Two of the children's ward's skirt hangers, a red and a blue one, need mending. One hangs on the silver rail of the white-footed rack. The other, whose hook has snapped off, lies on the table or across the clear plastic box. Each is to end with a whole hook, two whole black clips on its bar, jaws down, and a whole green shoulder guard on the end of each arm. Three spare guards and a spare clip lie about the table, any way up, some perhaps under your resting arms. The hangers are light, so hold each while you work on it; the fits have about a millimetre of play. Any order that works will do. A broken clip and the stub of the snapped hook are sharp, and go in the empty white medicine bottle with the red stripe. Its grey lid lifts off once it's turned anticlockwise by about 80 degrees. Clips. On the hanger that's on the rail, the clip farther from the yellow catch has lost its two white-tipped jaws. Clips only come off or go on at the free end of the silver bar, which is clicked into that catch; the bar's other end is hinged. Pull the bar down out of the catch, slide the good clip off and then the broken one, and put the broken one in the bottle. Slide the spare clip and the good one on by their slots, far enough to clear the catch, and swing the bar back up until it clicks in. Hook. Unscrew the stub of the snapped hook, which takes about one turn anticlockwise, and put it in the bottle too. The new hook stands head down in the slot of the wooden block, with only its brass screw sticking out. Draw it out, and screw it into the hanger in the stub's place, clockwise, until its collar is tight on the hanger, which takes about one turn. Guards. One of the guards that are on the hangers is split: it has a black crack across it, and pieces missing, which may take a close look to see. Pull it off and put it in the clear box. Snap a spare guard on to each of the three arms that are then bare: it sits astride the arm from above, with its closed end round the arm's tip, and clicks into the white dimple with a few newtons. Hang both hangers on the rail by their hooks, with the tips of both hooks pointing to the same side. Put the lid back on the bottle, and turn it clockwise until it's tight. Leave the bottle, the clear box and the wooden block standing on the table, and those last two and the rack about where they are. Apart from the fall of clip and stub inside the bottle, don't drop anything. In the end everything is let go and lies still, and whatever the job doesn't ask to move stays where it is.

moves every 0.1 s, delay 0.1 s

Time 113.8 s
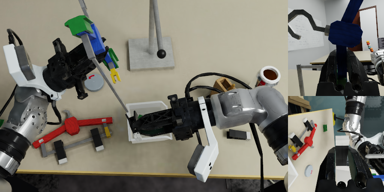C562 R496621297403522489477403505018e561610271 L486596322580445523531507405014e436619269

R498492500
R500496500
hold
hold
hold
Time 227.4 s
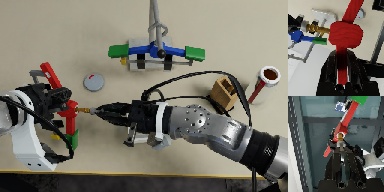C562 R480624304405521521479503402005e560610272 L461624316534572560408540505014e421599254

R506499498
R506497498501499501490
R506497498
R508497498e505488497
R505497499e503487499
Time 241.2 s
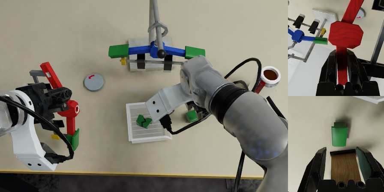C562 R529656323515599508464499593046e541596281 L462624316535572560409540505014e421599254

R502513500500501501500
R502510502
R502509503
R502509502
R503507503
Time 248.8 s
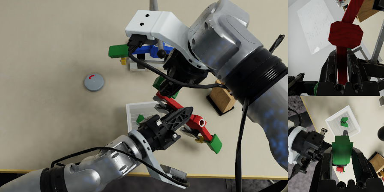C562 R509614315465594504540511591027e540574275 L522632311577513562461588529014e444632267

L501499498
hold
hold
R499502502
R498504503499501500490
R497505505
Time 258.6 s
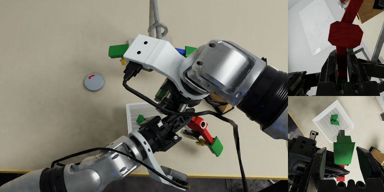C562 R511619313474594523551493586046e548576273 L522631311578513561461587530014e444631267

R514469513509500502500 L496492500
R514474519510501502500 L497493500
R513474525511500503500 L496493500
R513473528513500504500 L495494500
R515473530514500504500 L494494500
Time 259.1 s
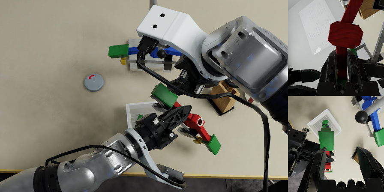C562 R515606319469588536551484584046e551572268 L520629311578513561462587530014e442630267

R518475528516502506478 L493493500
R521477527518503508478 L490492500
R525487516518505511487 L488492501
R523498504517505512500 L487492501
R520511490514505514500 L488492500
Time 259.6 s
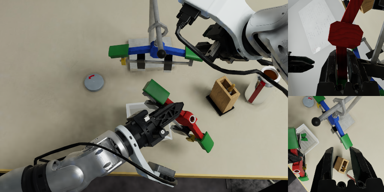C562 R528599327462571559561472574025e560574263 L515626312578514561461587530014e438627266

R515517482513504515500 L487492500
R506512485509502510500 L492495500
R503513485509501510500 L491495500
R507518485510502510500 L491495500
R512519485508504510500 L490496501
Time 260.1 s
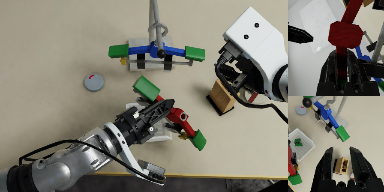C562 R537607320457555572572473564025e573582250 L511623312578513561461587530014e434625264

R507519485509503510500 L491496501
R510523485509504512500 L490496501
R511524486507504511500 L490496501
R509525490508505511500 L490496500
R512529494508508512500 L488496500
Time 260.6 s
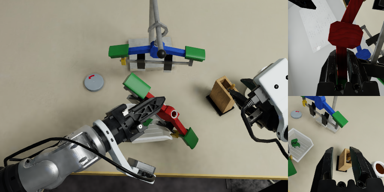C562 R543617314456539581581478555025e577587239 L507622312578513561462587530014e431622262

R511525495505507510500 L490497500
R511524500505509511500 L490497500
R515529504504512512500 L488497499
R511526502502509509500 L489498501
R512522504502510508500 L491498500
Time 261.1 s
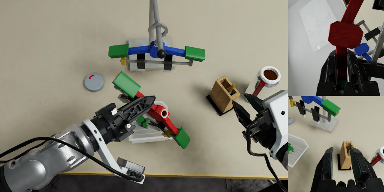C562 R549629314463527589591490541025e578591242 L502620312578514561461587530014e428620260

R511521506502510508500 L493498499
R510526505501510509500 L490499500
R510517504501508506500 L493499500
R508514504500506505500 L494500500
R505514505499505504500 L495500500
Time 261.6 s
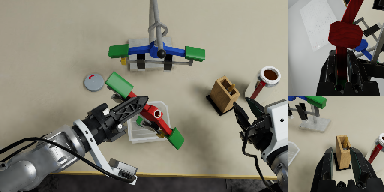C562 R552636317470521593595497531025e577597248 L500620311578513561462587531014e426618258

R504515504498504503500 L495500501
R504513503499504502500 L495500501
R504512503499504502500e500511501 L495501501
R503512503499503503500 L495501501
R503508504499503502500 L495501501
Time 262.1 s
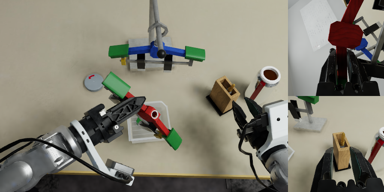C562 R553641319474521594596500526025e577601251 L498619311579513561462587531014e425618257

R501507504 L495501501
R501508501 L496501501
R501507499 L497501501
R501506497 L498501501
R501506497 L497501502
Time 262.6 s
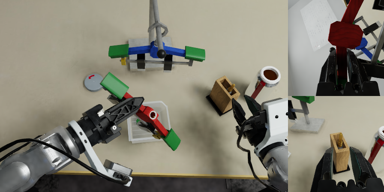C562 R553641321475520595597500525025e577603251 L498619310579513560462587531014e424617256

R500506497 L497501502
R501505497 L498501502
R500504498 L499501502
R500502498
hold
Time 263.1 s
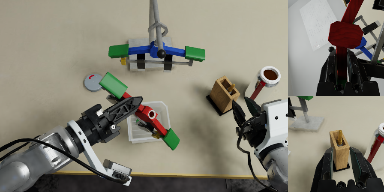C562 R553643320476521595597501525025e576604251 L497620311578513561462588530014e424617256

hold
hold
R499500506501500501500
R497500513
R496500517501501502500
R497499516
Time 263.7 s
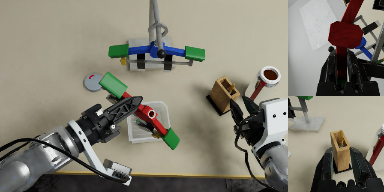C562 R552643323476520595597503524025e576605253 L497620311578513561462588530014e424617256

R498499513
R497499511
R497500510
R497500510
R499499508
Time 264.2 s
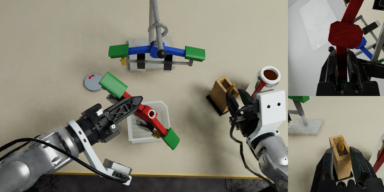C562 R551644327476521595597503524025e574607256 L497619311578513561462588530014e424617256

R499499507
R498501507
R497500506501499500475
R499498504501500500475
R499498502501499500488
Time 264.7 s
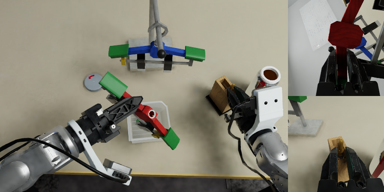C562 R551645329476520595597503524009e573608257 L497619311578513561462588530014e424617256

R499499502501500500492
R499498502501500500492
R499499502501500500492
hold
hold
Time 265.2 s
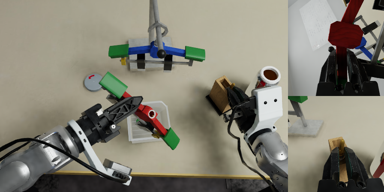C562 R550645329476519595597503524009e573608257 L497619311578513561462588530014e424617256

hold
hold
R499495501499500499492
R499491501
R498486502498500498492
R498484502497500498492
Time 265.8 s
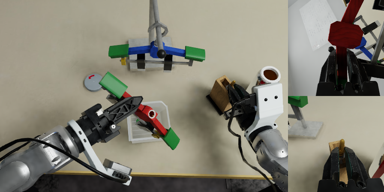C562 R550641330476521595597501524009e574605257 L497619311578513561462588530014e424617256

R498481501497500499492
R498479500
R499478500
R499477500
R498477500
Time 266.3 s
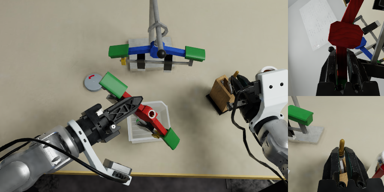C562 R550633331477523595597501524009e575599255 L497619311578513561462588530014e424617256

R498476499
R499476499
R499476499
R499484500
R499493500
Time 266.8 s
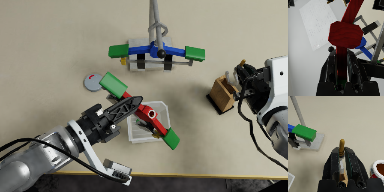C562 R550623331477523595597501523009e576594252 L497619311578513561462588530014e424617256

R499498500
R499497500
R499497500
R499497500
R499498500
hold
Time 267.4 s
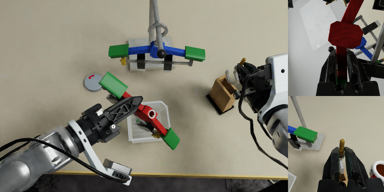C562 R550623330477523595597501523009e576594252 L497619311578513561462588530014e424617256

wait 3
R497493497505500496492 L499495497
R494487494510500492492 L498491494
R490485492516499489492 L498485491
R487488491518499487492 L498482490
R487492490519499487492 L498480488
